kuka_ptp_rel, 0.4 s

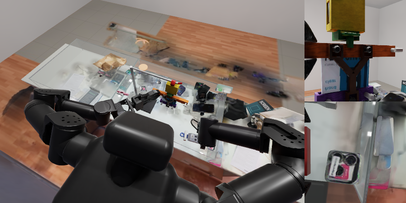R joints -104 -45 134 -124 144 -64 -28, 354 -290 10, 3 -20 -98, -99 -13 -1, 84. L joints -45 74 -87 -144 -34 37 17, 430 83 252, 81 -58 -3, -4 1 -100, 24. Camera 22 -66 894, 46 21 -86, 41 -91 0

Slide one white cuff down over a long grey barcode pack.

R: PTP_REL {A1 -0.18, A2 -0.10, A3 0.19, A4 0.41, A5 -0.03, A6 0.77, A7 -0.76}
R: GRIP(34.6)
L: PTP_REL {A1 -1.40, A2 -1.52, A3 1.22, A4 2.89, A5 1.92, A6 -1.86, A7 -0.50}
L: GRIP(0.0)
